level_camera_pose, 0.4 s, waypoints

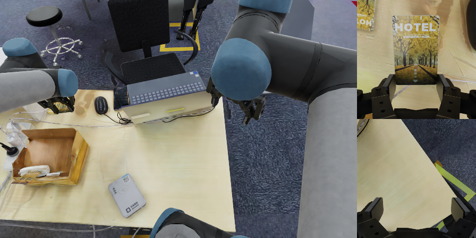R 134 428 335, 0 100 1, 77 0 -64, 85. L -472 644 524, 0 100 0, 99 0 16, 50. Camera 742, -1 81 59, 100 1 0
R533607334500600501577500436085 L382661381500600500599500516050

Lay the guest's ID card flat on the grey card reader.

L404641358501600501596499528040
